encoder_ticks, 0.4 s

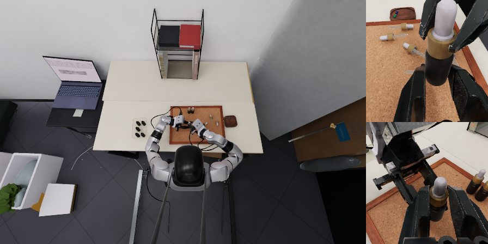R joints -40 -47 26 -36 70 48 -16, 301 -7 151, 62 68 -38, 75 -66 3, 19. L joints -51 33 -29 21 -24 13 -74, 304 -1 106, -7 -92 -38, -100 7 0, 22. Camera -28 23 1045, 36 2 -93, 1 -100 -1
1595,1514,2346,1640,2844,2595,1869,19,1471,2427,1713,2282,1771,2199,1210,22

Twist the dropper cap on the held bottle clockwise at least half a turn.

1608,1686,2381,1567,2968,2656,1376,6,1472,2426,1714,2278,1770,2199,1208,0
